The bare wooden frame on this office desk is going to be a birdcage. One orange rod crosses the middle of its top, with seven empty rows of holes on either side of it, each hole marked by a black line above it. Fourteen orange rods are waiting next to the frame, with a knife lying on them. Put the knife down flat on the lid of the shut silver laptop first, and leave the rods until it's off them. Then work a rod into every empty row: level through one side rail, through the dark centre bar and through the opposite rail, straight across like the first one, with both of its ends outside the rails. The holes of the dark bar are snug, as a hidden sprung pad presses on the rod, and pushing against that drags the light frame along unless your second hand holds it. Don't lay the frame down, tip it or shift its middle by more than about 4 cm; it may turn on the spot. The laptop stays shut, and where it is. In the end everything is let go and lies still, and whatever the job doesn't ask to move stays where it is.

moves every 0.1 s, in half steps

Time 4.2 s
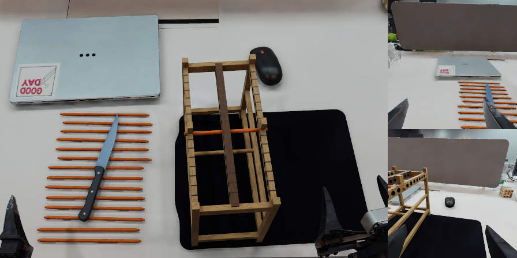C561 R559663317479497598598495521087 L417666310494502600600496506087

L513502509494502500500
L525506520490502501500
L553516538472506504460
L572522552457508507460
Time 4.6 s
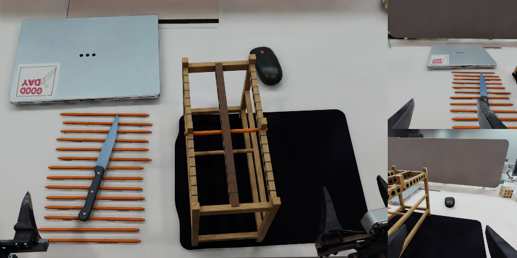C561 R559663317479497598598495521087 L425671315499519598600498502063

L582540557441512507472
L578554552433512507492
L579574546427512506500
L579588540425514506500
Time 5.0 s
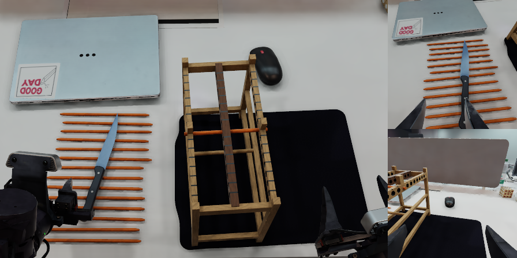C561 R559663317479497598598495521087 L441682325505560580600502492046

L562586527444510504500
L549578518462508501500
L529556508480504500500
L518534505494502500500
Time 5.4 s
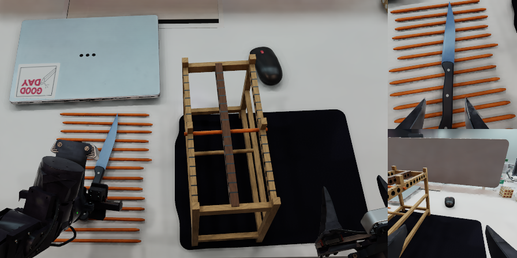C561 R559663317479497598598495521087 L448696328507578563599502488046

L508512505
L504502504
hold
hold
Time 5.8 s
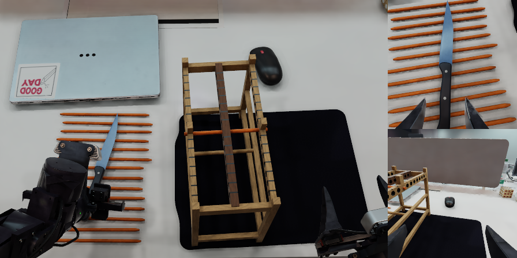C561 R559663317479497598598495521087 L449697328507577563599501487046

hold
L501502510
L500504520500504500500
L502514528500508500500
L504522532502512500500
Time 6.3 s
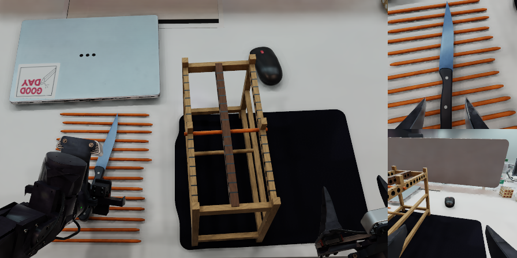C561 R559663317479497598598495521087 L449700332508578562599501485046

L504532524502510500500
L505534516502506498500
L503530508
L502524502
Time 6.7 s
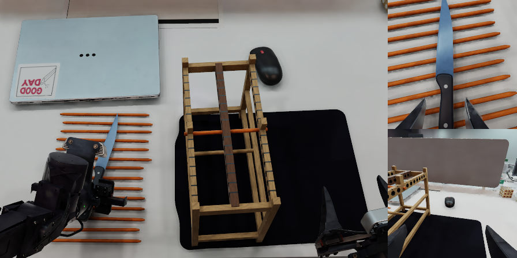C561 R559663317479497598598495521087 L449706334510578562598500483046

L502510502
hold
L502500500502502500460
L500502498500502500460
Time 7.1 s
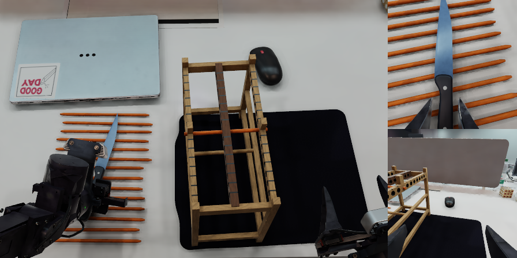C561 R559663317479497598598495521087 L449707334511577563598500482025

L500500498500500500469
L500500500500500500482
L500500500500500500482
L500500500500500500482
L500486500
L500470500
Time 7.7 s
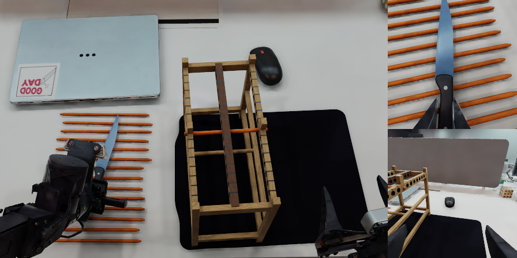C561 R559663317479497598598495521087 L449706334511577562598501482019

L497446512
L494432526
R495490508498492498500 L483436565500508500490
R491480515496486496500 L474446596500516502490
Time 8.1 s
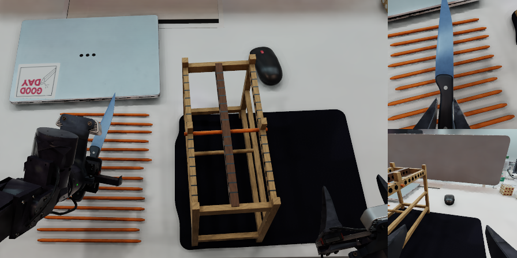C561 R559664318478501598597495522087 L447695343513577563598500480019

R468460526495464490500 L469462620500528502490
R449450532493446483500 L470472624498538502490
R435454533490430479460 L472482626498546500490
R430460529488422477460 L474488626500548500490
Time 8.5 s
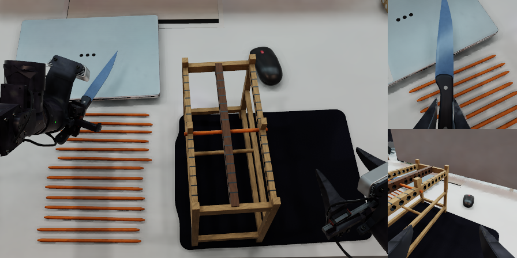C561 R551657326449513585585491552064 L440690369525577558592500460019

R432472525486420477460 L474496624500548500490
R434484521484420477478 L476500623500546500490
R436492519482422475490 L477508611498536500490
R437494515482422475500 L480514597498526498490
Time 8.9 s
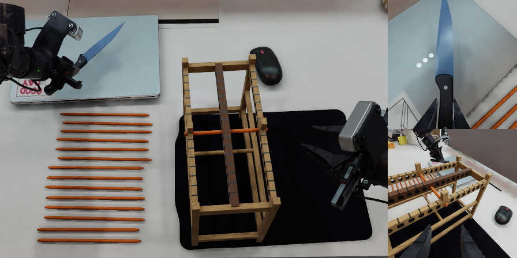C561 R540653334419532550549489587033 L433692394537577552580501441019

R437498513482424477500 L489528563496516498490
R439502511480424478500 L497538536496508498490
R445502512483436485500 L505534512496506498490
R451502508485446489500 L508524503
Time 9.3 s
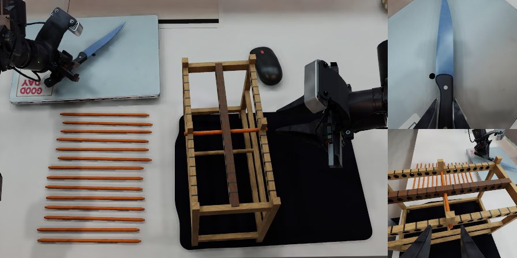C561 R529654341413548508507496600032 L431701401539579548578499437019

R463500505489464493500 L508510499
R476500500492476495500 L508502503
R488496495494488498500 L506492504504502496490
R495496492496494502500 L506492502
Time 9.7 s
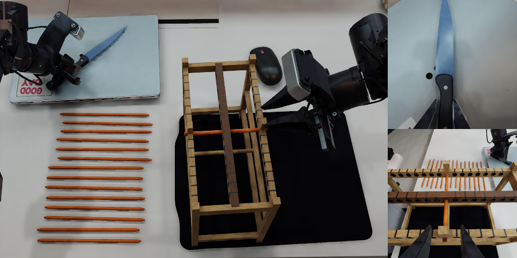C561 R525655343414551494493500600032 L431703401540578548578499437019

R499494492 L506492500
R498494494 L506492498
R498492494 L504490498
R498492494 L504492498
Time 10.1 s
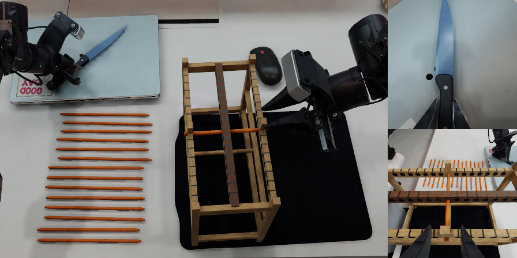C561 R526655342415552493492500600032 L431703402540578548577499437019

R498494496 L504492498
R498494498 L504492498
R498494498 L504492498
R498496498 L502494500
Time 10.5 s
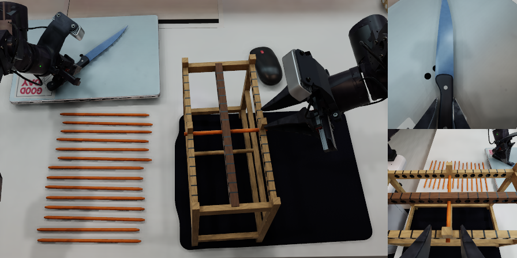C561 R525654342414551493492501600032 L431703401541578548577498437019

L502494502
L502494502
L502494502
L502496502
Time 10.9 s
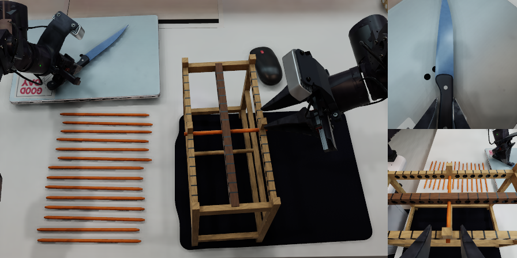C561 R525654342414550493492501600032 L432702401541578548577498436019

hold
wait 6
R496508502500500500493 L500500500500500500517
R492514501500500500493 L498500500500500500517
R488522501 L498488500500500500514
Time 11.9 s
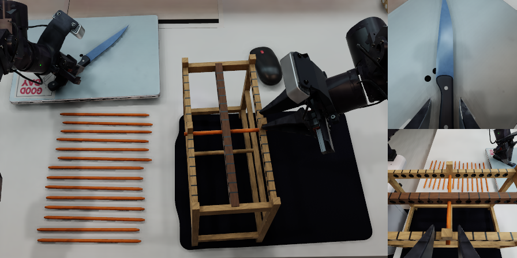C561 R524656342414550493492501600026 L432701402541577548577499436034

R488526501 L498478500
R490524503 L497466492500502500500
R494518504 L497466482498504500500
R496508504 L492476451500524498484
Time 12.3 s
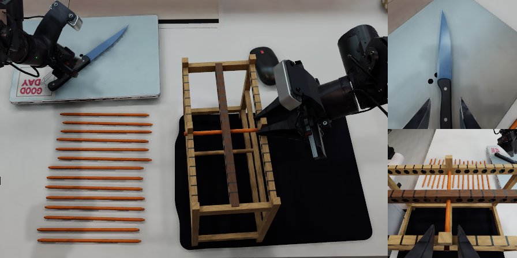C561 R523660342414550493492501600026 L433694400544576549575500433031

R498504502 L486486427506544494484
R500500502500500498474 L476504416511560493491
R500500500500500498474 L478516416515568491500
R500500500500500498487 L489528413515570491500
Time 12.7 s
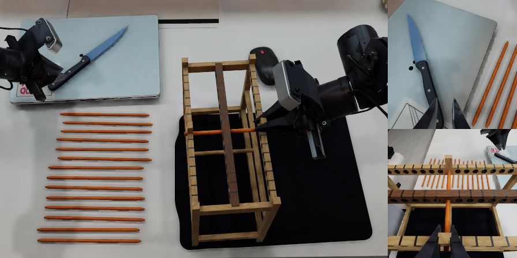C561 R523660342414550493492500600012 L428691387562569537548504412019

R500502500500500498489 L493538413513570491500
R500502500500500498489 L494554425509558493500
R500502500500500498489 L495558433505546492500
L497546456502526494500
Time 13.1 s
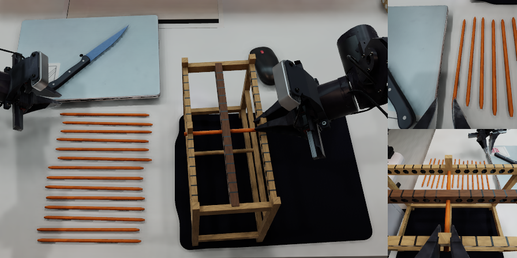C561 R523660342414550493492500600012 L426699375574564519517510402019

L500536474498512496500
L501524488
L503514492
L503512492494500496500
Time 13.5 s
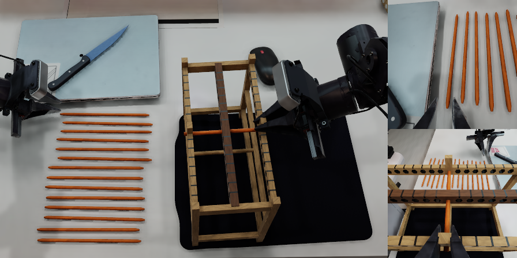C561 R523660342414550493492500600012 L426701374575564518514511402019

L503512492494500496500
L503512490494500496500
L503514490494500498500
L501510492
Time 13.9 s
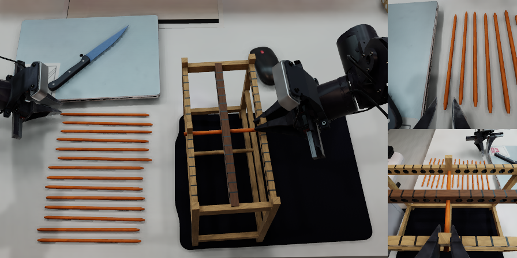C561 R523660342414550493492500600012 L427702373575563517514510401019

L500506496
L500504496
hold
hold
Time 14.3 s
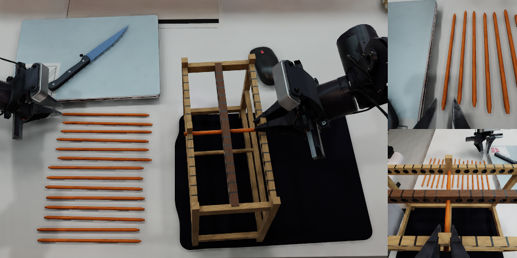C561 R523660342414550493492500600012 L427702373576563516514509401019

hold
hold
L504508504500500500495
L505518508500500500495
L511532511
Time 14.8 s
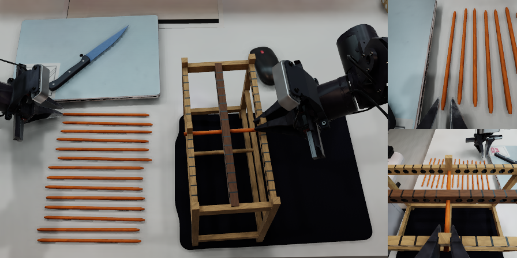C561 R523660342414551493492500600012 L426705373576563516514508401015

L513536513
L513532511
L508528505
L504516502
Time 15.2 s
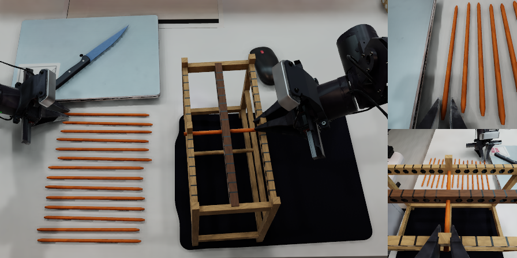C561 R523660342414551493492500600012 L429709374577562516514508401014

L498514504
L496514504500500506486
L496514504500500506486
L498514500498500506495
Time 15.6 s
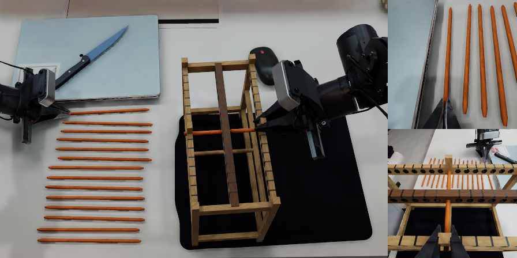C561 R523660342414551493492500600012 L429709375578561517514509401005

L498514500498500506495
L496514500498500506495
L496498500500500506495
L496482498500500506495
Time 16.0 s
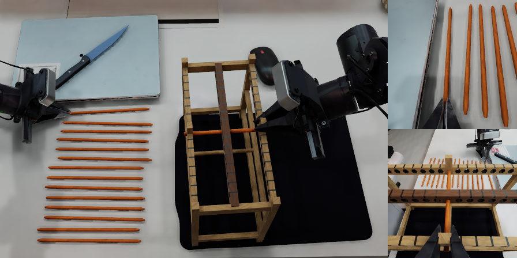C561 R523660342414551493492500600012 L429709375577561517514509401005

L499440492502502506495
L499400484506502504495
L508358475516502497496
L519340465523504494496
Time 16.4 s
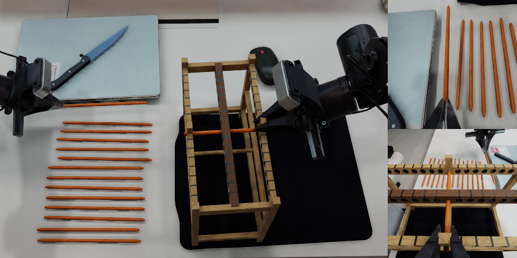C561 R523660342414551493492500600012 L429693371574565518512513402005

L527346456521506492496
L534354452521506492496
L543380457515504491496
L553400468511504491496
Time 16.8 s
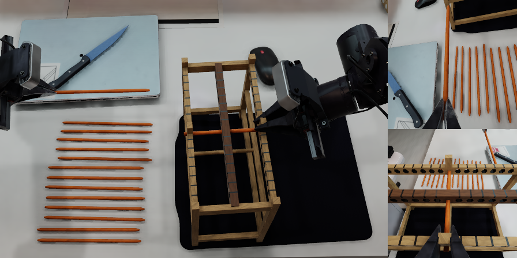C561 R523660342414551493492500600012 L434672364573564522509523403005

L550438482505502488496
L541462491503500490496
L524474498503500490496
L512474501505500492496
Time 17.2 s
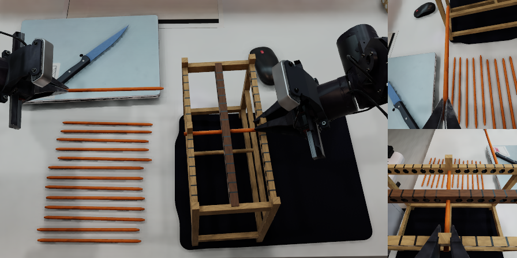C561 R523660342414551493492500600012 L439669362574563521509522403005

L506474498505500492496
L506474498505500492496
L506474498507500492496
L506474498507500492496
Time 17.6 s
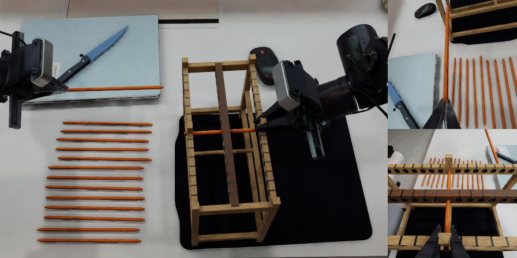C561 R523660342414551493492500600012 L439667362575563522510523403005

L506478500505502492496
L504490500
L502496498
hold
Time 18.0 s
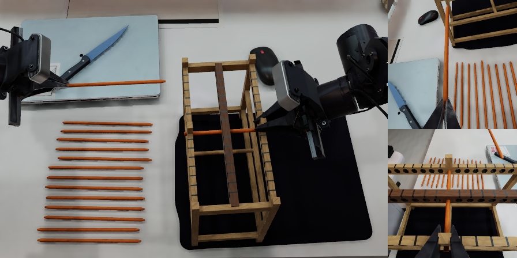C561 R523660342414551493492500600012 L440665362576560523510524404005

hold
hold
hold
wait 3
L502496502
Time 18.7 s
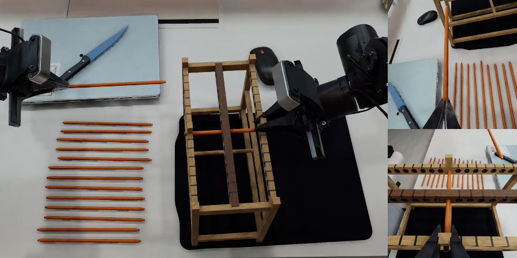C561 R523660342414551493492500600012 L440665362577560522509524403005

L506492502500498502496
L518494503
L528494504
L532494504
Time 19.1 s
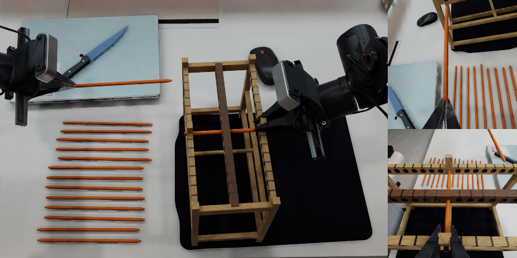C561 R523660342414551493492500600012 L444665363577560522510523403005

L524496504
L512498505
L506498504
L502496504
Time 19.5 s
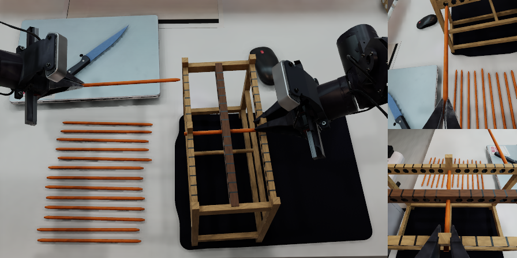C561 R523660342414551493492500600012 L447665363577560522510523403005

L500496502
L498496502
L498496502
L500496502
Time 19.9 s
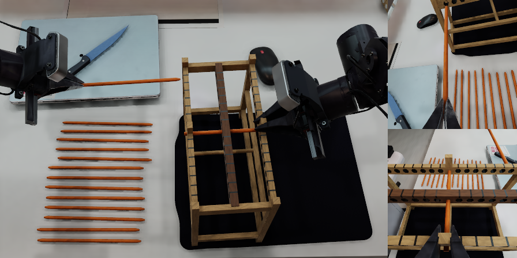C561 R523660342414551493492500600012 L447665363576560523510523403005

hold
hold
hold
hold
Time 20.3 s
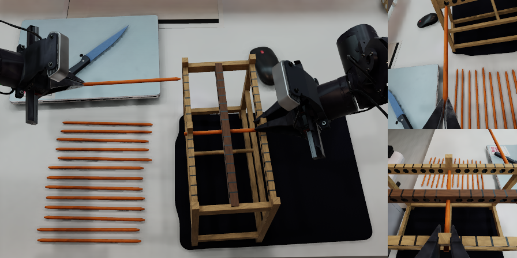C561 R523660342414551493492500600012 L447664363576561523510524403005

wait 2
L500498498
L500496496
L502496498
L502498498
L504500498
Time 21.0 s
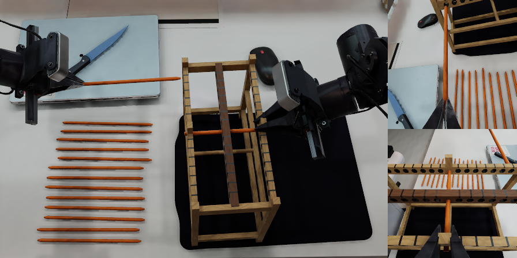C561 R523660342414551493492500600012 L447664363576561523510524404005

L506500498
L506500500
L504500500
L504500500
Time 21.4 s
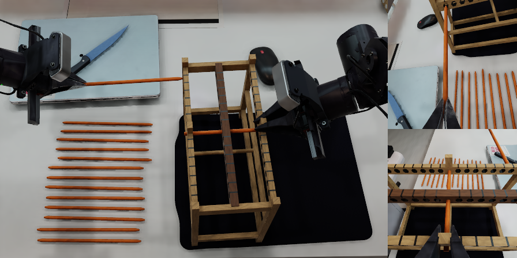C561 R523660342414551493492500600012 L448664363576561523510524403005

hold
L506500500
L504500500
L504500500
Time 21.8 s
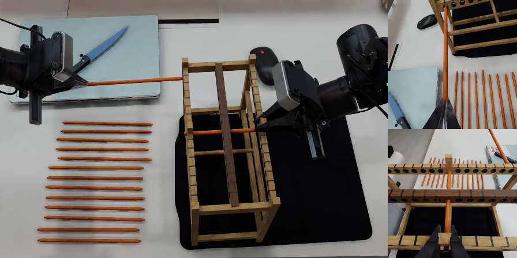C561 R523660342414551493492500600012 L449664363576561523510524403005

L504500500
hold
hold
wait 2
L514500501
